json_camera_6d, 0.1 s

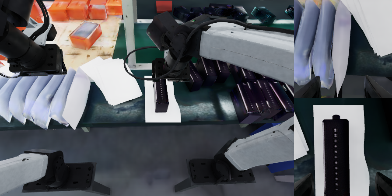R 72 -73 539, -4 19 98, 100 0 4, 70. L -264 -77 434, -6 18 98, 100 -6 7, 50. Camera 549, 2 -57 -82
{"right": {"position": [0.072, -0.073, 0.539], "rotation": [-0.012, -0.982, 0.186, 0.999, -0.004, 0.041], "gripper": 0.070}, "left": {"position": [-0.264, -0.077, 0.434], "rotation": [-0.070, -0.983, 0.172, 0.996, -0.059, 0.069], "gripper": 0.050}}

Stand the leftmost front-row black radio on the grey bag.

{"right": {"position": [0.098, -0.091, 0.481], "rotation": [-0.017, -0.988, 0.155, 1.000, -0.014, 0.024], "gripper": 0.070}, "left": {"position": [-0.264, -0.077, 0.434], "rotation": [-0.069, -0.982, 0.173, 0.996, -0.058, 0.068], "gripper": 0.050}}
